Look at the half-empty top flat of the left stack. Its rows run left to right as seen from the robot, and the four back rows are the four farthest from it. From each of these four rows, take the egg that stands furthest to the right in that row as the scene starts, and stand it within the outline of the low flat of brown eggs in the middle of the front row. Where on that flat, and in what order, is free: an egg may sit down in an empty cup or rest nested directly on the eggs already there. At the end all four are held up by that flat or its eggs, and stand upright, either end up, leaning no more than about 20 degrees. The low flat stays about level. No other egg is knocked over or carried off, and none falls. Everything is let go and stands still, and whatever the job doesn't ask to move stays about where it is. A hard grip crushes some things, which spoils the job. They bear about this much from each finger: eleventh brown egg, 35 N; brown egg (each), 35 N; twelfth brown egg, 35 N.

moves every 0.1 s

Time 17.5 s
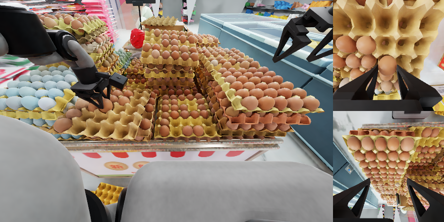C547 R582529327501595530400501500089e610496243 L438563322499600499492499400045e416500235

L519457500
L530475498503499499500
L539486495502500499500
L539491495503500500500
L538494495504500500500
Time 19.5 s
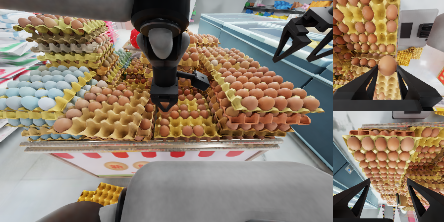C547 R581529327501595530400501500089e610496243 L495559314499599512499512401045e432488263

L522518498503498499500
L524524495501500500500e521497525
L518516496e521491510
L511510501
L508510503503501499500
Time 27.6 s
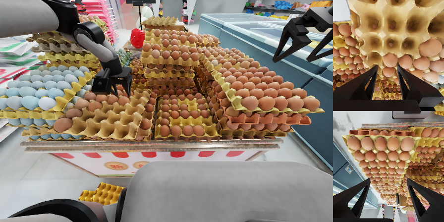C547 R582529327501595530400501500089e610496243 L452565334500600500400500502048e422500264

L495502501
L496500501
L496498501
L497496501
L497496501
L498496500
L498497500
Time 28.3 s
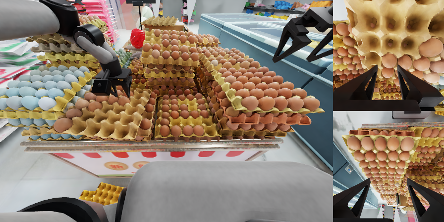C547 R582529327501595530400501500089e610496243 L451566334500600500400500502048e421501265

L498497500
L499498501
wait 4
L499503500
L498506500
L498510499
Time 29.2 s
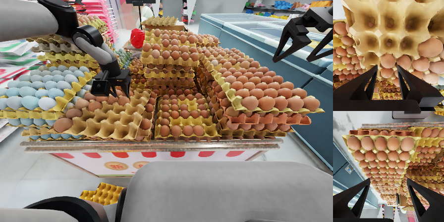C547 R582529327501595530400501500089e610496243 L450567335500600501400500502048e421501264

L499512500
L500511500
L500509500
L500506500
L500504501
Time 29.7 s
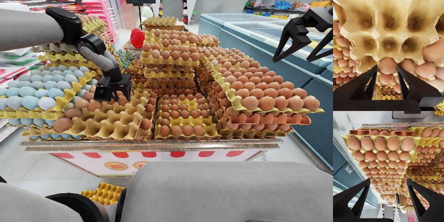C547 R582529327501595530400501500089e610496243 L450572335500600501400500502048e420503265

L500502501500500500495
L500500501500500501495
L501499500500500500492
L501499500500500500492
L501499500500500500492
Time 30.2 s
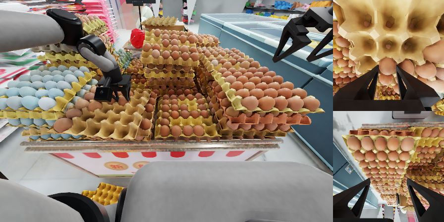C547 R582529327501595530400501500089e610496243 L449572335500600501400500502041e419503265

L500499500500500500495
L501500500500500500495
L501489500500500500506
L501477500
L505460500
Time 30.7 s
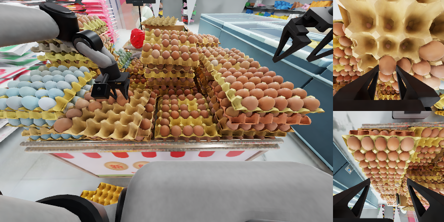C547 R582529327501595530400501500089e610496243 L449567334500600500400500500041e421501264

L510449501
L525460500
L535476499
L541487495
L525493497
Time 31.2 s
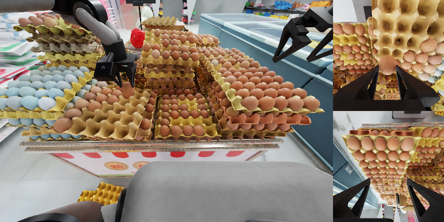C547 R582529327501595530400501500089e610496243 L460554333501600500400501501041e426494263

L526496497501500501500
L533500496
L542501494
L530500497
L530500496499501499500
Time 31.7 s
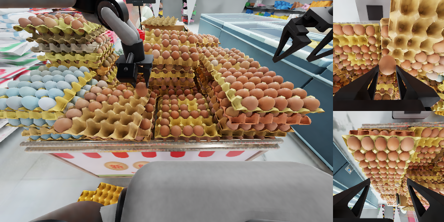C547 R582529327501595530400501500089e610496243 L473554332499600502400499499041e429492265

L535501495
L543502493499501499500
L531501494
L529501495
L535501495500499500500
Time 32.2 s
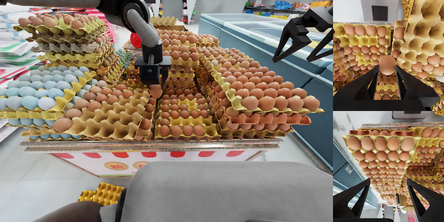C547 R581529327501595530400501500089e610496243 L488555331499600501400499497041e433491268

L543502493e518491511
L531501493
L529501494
L535502494
L543502491499501499500
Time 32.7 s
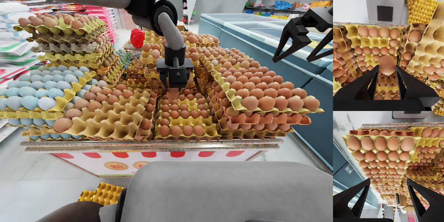C547 R582529327501595530400501500089e610496243 L503556329499600501400499496041e439488273

L531501493
L530502495
L535506495500500500500
L542508492
L531504493
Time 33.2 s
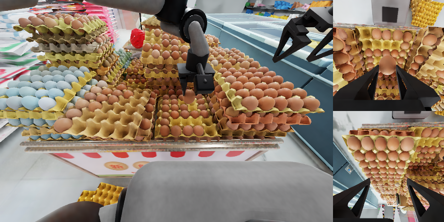C547 R582529327501595530400501500089e610496243 L518559327499600501400499495041e447488279

L525511494499501499500
L526520495
L527525494
L519521494
L511519496500500500500
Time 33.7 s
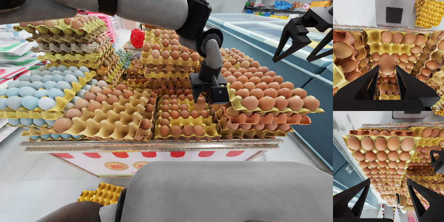C547 R582529327501595530400501500089e610496243 L528567326500600502400500494041e453490284

L506518498
L504519497e502509511
L505515497e501509510
L505511497
L505508497
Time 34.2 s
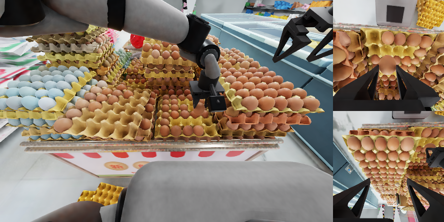C547 R582529327501595530400501500089e610496243 L529573326500600502400500493041e453492287

L505508497
L504508497
L504508497
L504508498
L503508498
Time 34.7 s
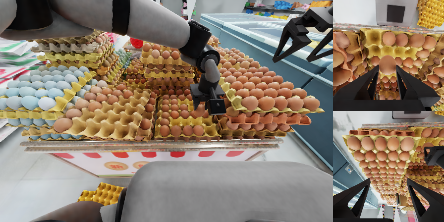C547 R582529327501595530400501500089e610496243 L529576326500600502400500493041e454493288

L503505498
L503503498
L503501498
L502501498
L502501498
L502501499
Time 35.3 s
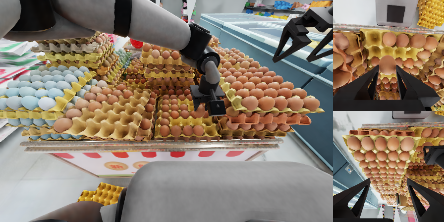C547 R582529327501595530400501500089e610496243 L530577326500600502400500494041e455494289

hold
hold
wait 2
L500507499
L499515499
L499524497
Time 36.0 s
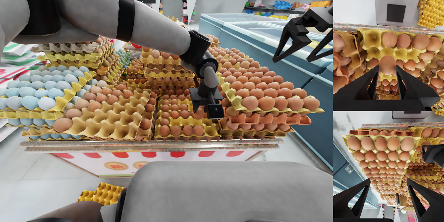C547 R582529327501595530400501500089e610496243 L530582326500600502400500494041e455495290

L501528497
L502527497
L502524498
L502515499
L500510500
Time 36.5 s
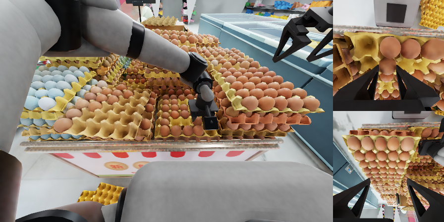C547 R582529327501595530400501500089e610496243 L530594325500600501400500495041e457500294

L500505501
L500504501
hold
L500502501
L500502500499500500514
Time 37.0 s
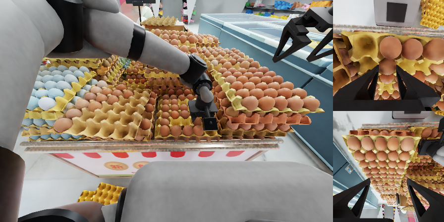C547 R582529327501595530400501500089e610496243 L530595325500600502400500494043e457500295

L500502500499500500514
L500501499499500501509
hold
hold
hold
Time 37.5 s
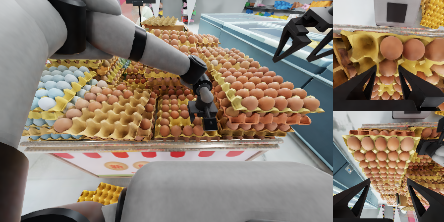C547 R582529327501595530400501500089e610496243 L530595325500600501400500494053e457501295

L500486500
L500474500
L501456501
L497445504e485482483
L489443506501500499495e480483481
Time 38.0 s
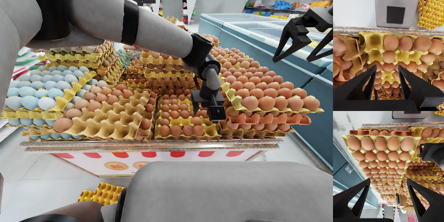C547 R582529327501595530400501500089e610496243 L531579325500600500400500496053e455496290

L482446506501500499495
L468454510501500500493
L461458513
L457474514
L459484515500499499500
